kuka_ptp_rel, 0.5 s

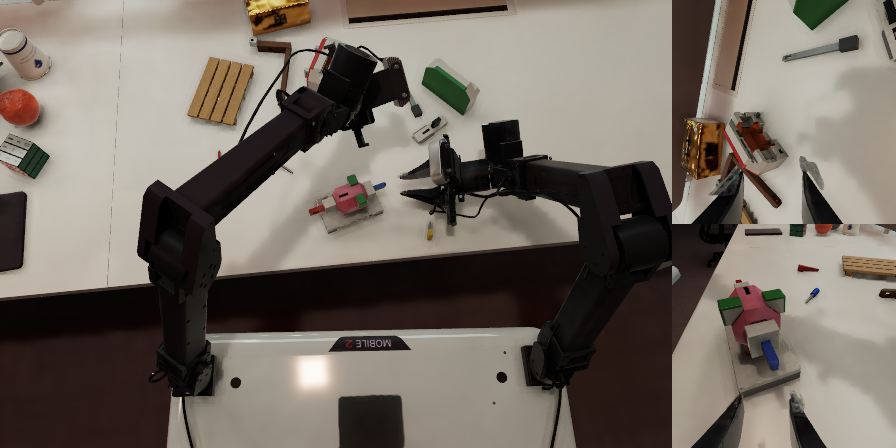R joints 10 109 51 0 -68 -58, 327 -84 65, 2 95 -32, 100 -2 1, 27. L joints -36 113 97 -27 -14 49, 471 12 162, 67 -23 -70, -74 -28 -61, 38. Camera -36 55 902, 33 0 -95, -3 -100 -1

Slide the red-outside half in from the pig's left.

R: GRIP(28.2)
L: PTP_REL {A1 4.87, A2 -0.88, A3 -6.61, A4 14.66, A5 4.40, A6 -13.83}
L: GRIP(39.6)
